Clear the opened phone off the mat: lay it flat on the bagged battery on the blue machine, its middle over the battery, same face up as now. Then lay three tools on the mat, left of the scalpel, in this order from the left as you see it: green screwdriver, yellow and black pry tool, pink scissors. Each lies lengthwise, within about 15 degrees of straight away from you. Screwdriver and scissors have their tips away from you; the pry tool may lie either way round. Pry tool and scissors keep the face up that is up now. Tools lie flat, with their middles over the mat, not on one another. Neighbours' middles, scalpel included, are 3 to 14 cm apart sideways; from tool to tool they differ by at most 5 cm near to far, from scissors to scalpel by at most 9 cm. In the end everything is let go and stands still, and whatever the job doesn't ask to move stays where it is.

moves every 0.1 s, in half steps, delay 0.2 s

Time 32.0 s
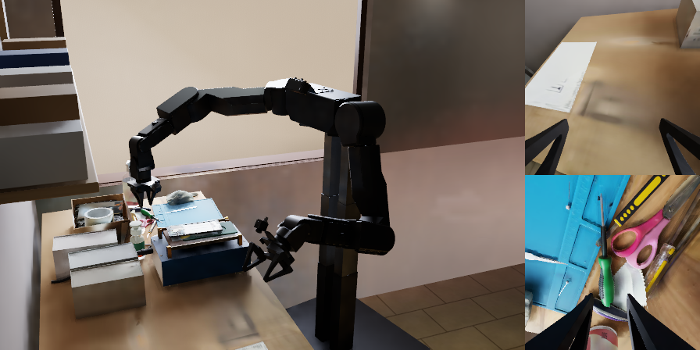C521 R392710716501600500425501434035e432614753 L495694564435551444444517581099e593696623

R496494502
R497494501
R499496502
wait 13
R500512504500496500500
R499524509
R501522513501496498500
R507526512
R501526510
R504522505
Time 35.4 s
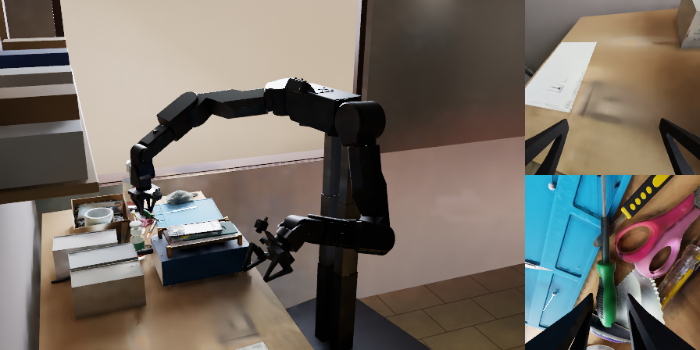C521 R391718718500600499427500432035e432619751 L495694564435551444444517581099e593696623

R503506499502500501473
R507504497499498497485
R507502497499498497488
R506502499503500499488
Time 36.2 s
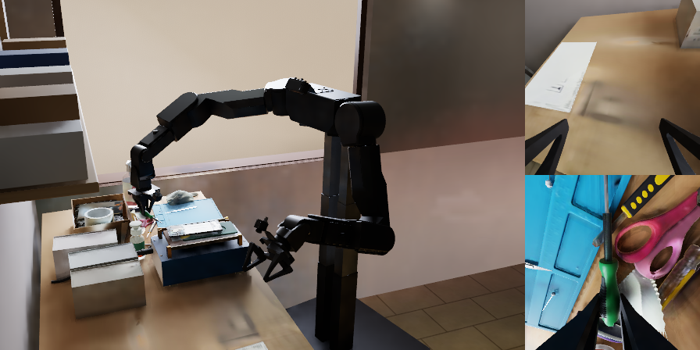C521 R391719718499600501427500432020e432619750 L495694564435551444444517581099e593696623

R503502502
hold
R503502502
R503502502
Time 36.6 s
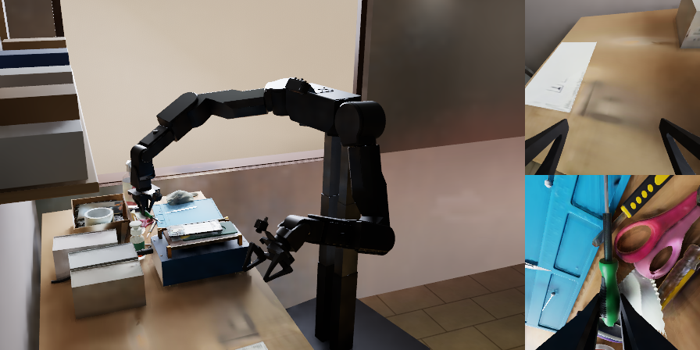C521 R391719718499600501427500432020e432619750 L495694564435551444444517581099e593696623

R503502502
R503502502
R503478502
R503454502
R515434495497508498490
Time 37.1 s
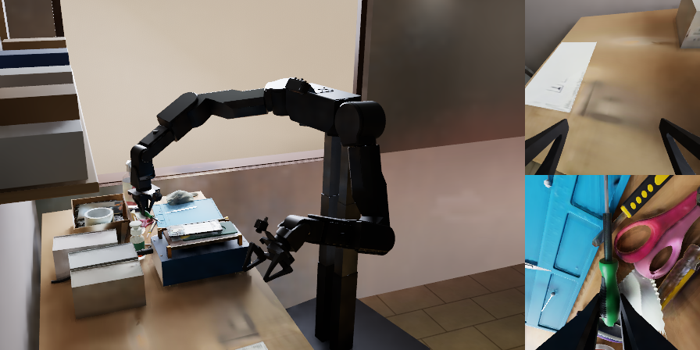C521 R391719718499600501427500432020e432618751 L495694564435551444444517581099e593696623

R514420493496518502490
R516436494495528504490
R522458492493534503490
R529476495496536502490
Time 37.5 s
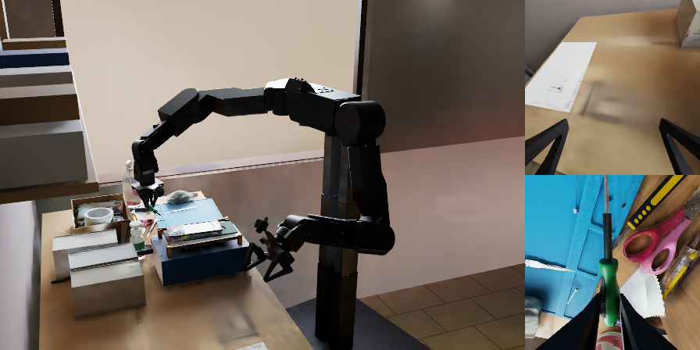C521 R396711717501600503421503439020e433616756 L495694564435551444444517581099e593696623

R536482500497538501490
R543490499497536501490e513506554
R549494501498534499490e514510552
R553494496497534498490
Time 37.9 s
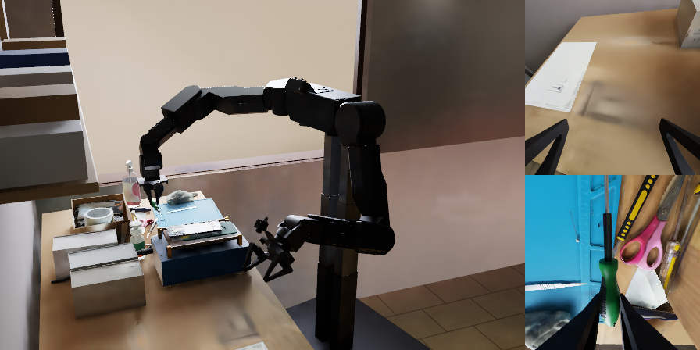C521 R402708714499600502405500468020e434615764 L495694564435551444444517581099e593696623

R548486493497534501490
R550484489496534500490
R551488490496534500490
R550488492496536500490
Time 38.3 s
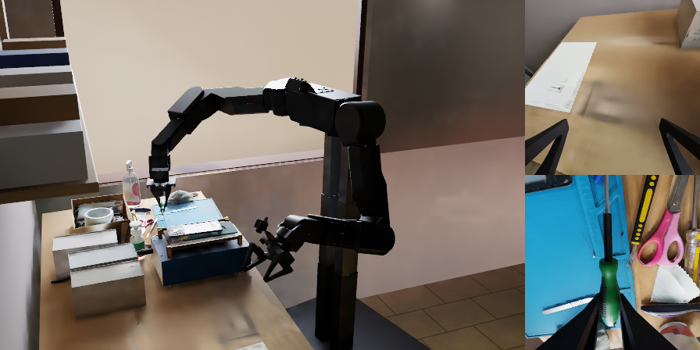C521 R410708713500600503400500492020e436617770 L495694564435551444444517581099e593696623

R550486492496536500490
R550486492497534501490
R549486491496534500490
R550486489496534500490
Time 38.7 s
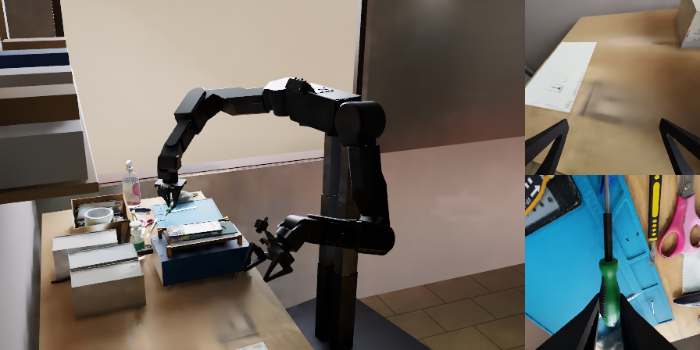C521 R419709711500600502402499520020e438619774 L495694564435551444444517581099e593696623

R549484491497536501490
R550484489496534500490e507520514
R551486488496532500490e507522512
R549488487496534500490
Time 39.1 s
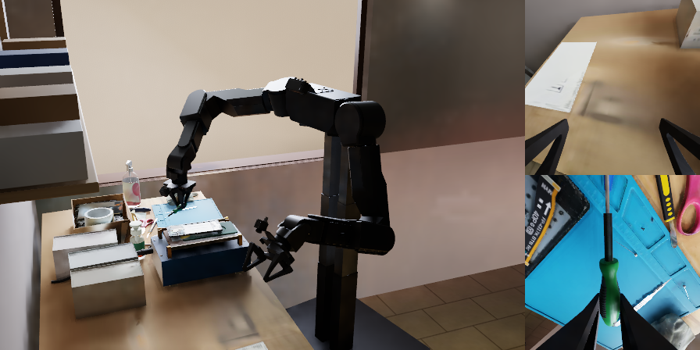C521 R429708709500600503413498550020e438622775 L495694564435551444444517581099e593696623

R549486484496534500490
R550484475494532501490
R553486473496532500490
R552486474494532498490
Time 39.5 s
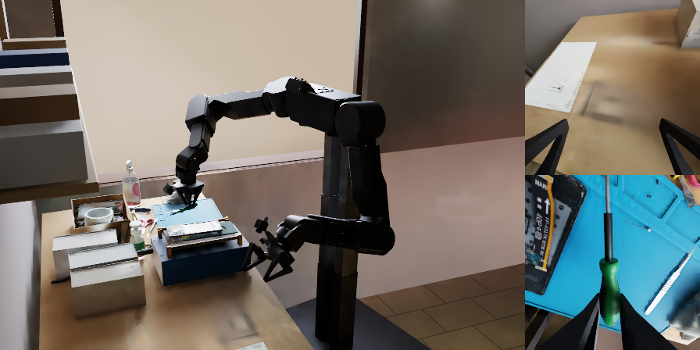C521 R436708710500600504429497571020e439627775 L495694564435551444444517581099e593696623

R550486475494532501490
R545490479494532501490
R544494476493532500490
R535504480496526500490
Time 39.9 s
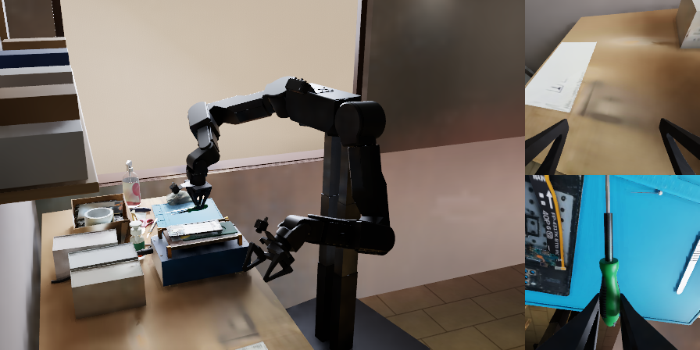C521 R444708707500600504452497587020e439634771 L495694564435551444444517581099e593696623

R526510481496514500490
R516508486494510501490
R507508493496506502490
R502508494
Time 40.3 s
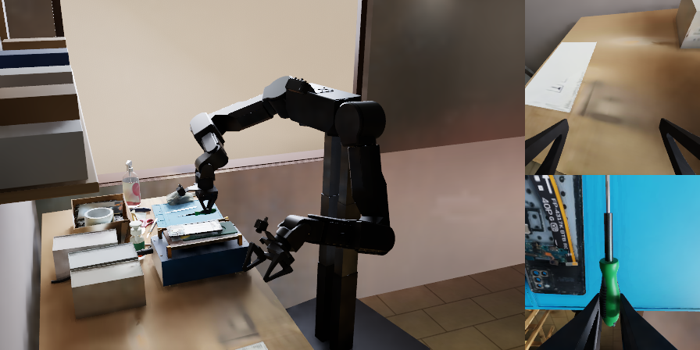C521 R451712704501600503467498595020e441644768 L495694564435551444444517581099e593696623

R498506492
R495506497
R491506496
R488508497
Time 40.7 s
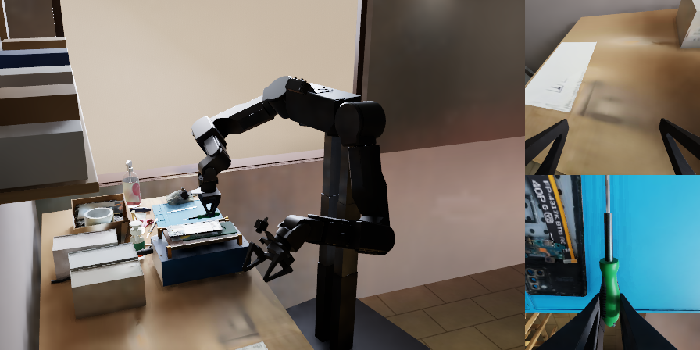C521 R454715704502600502467499594020e442647768 L495694564435551444444517581099e593696623

R489504495
R489498495
R487494494
R487492494
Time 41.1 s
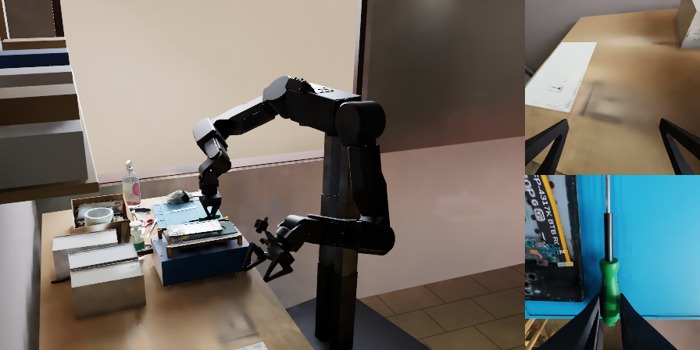C521 R454717704502600503467498595020e443649768 L495694564435551444444517581099e593696623

R486492496
R486492496
R486492496
R489492498
R494494498
R494494498
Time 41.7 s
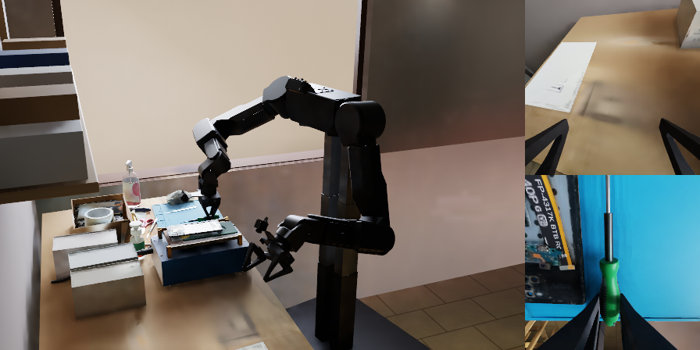C521 R453717704501600502468499595020e443649768 L495694564435551444444517581099e593696623

R496494500
R497496501
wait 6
R500504500
R500510500
R499508502
R505508503
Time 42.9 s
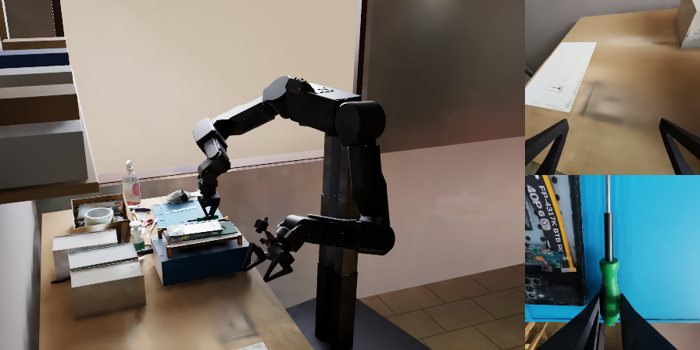C521 R452717703500600501468499595020e443649768 L495694564435551444444517581099e593696623

R506506502501500498515
R504504500499500497515
R504502500499498497512
R505502503
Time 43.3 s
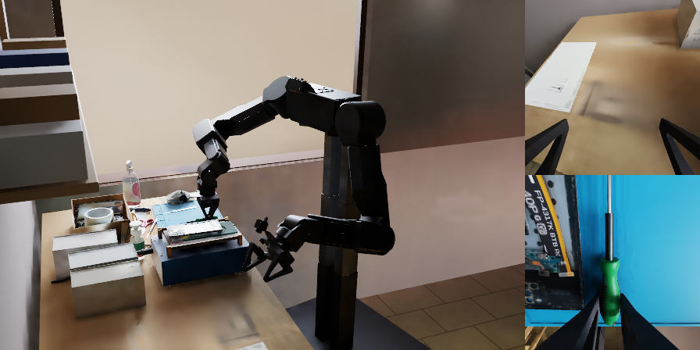C521 R452718704500600501468499595027e443649768 L495694564435551444444517581099e593696623

R505502503
R503502502
R503502502
R502476501
R502450501
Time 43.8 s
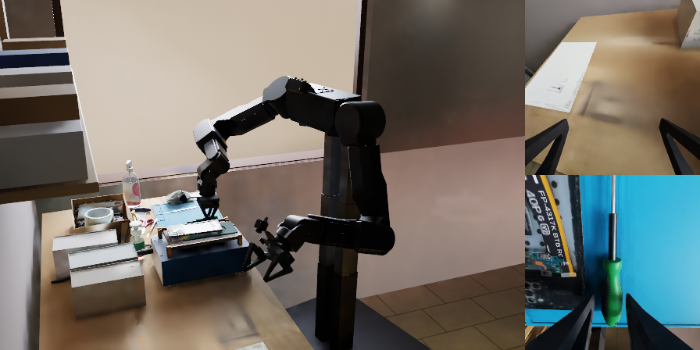C521 R452718703500600501468500595033e443648768 L495694564435551444444517581099e593696623

R485424490499492502500
R469408485496486502500
R451434487497474505500
R449464491497464505500
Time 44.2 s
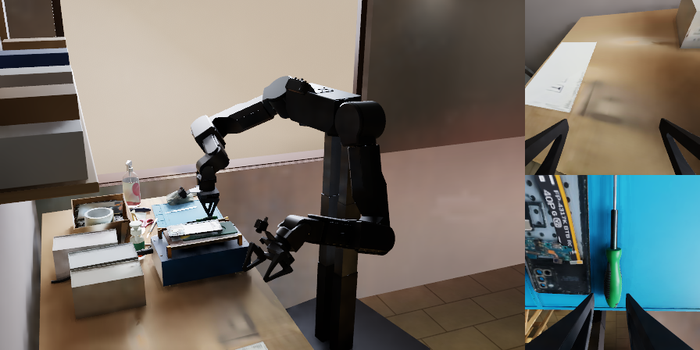C521 R450708702503600502465499594033e440642767 L495694564435551444444517581099e593696623

R443488496502464504500
R427494495504466505500
R419496493503468507500
R419496493501468506500
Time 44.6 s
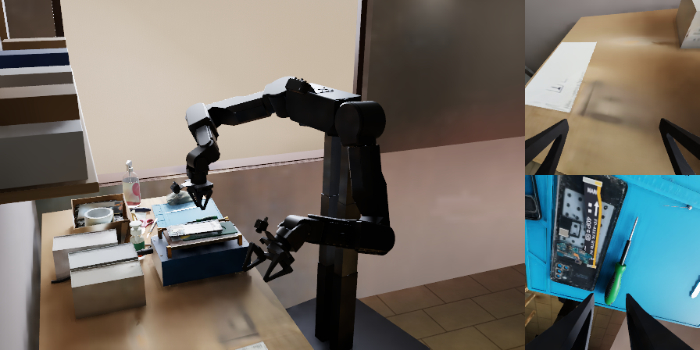C521 R443705698503600500438502579033e437631767 L495694564435551444444517581099e593696623

R419496496502468504495
R418494494501468506495
R417494492501468506495
R422496488501468506500
